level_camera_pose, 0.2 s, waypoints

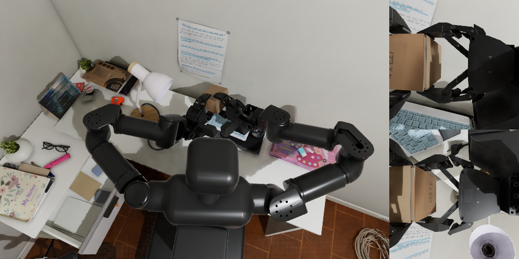R 111 876 606, -70 34 63, -21 -94 27, 81. L 89 885 618, 62 9 78, 21 94 -27, 90. Camera 1064, 1 88 47, 100 -1 0
R528719402430534563479406527081 L522721405562509578521594473090

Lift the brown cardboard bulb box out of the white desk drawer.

R528719402430534563479406527075 L522721405562509578521594473092
